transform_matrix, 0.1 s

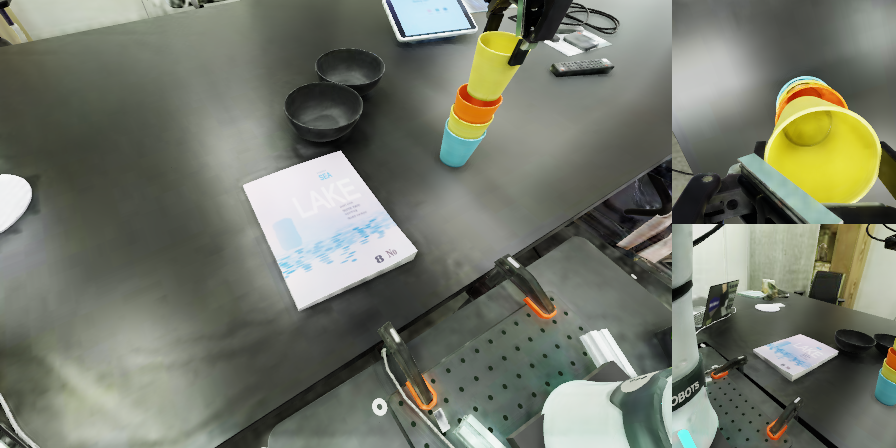R 471 -206 237, -1 1 -100, 97 -26 -1, 78. Camera 139 273 483, 50 -30 -81, -47 -88 3
matrix: 0.258 0.966 -0.005 0.471 0.966 -0.258 0.005 -0.206 0.004 -0.006 -1.000 0.237; gripper: 0.078

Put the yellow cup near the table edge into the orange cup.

matrix: 0.259 0.966 -0.002 0.476 0.966 -0.259 0.001 -0.209 0.000 -0.002 -1.000 0.207; gripper: 0.038
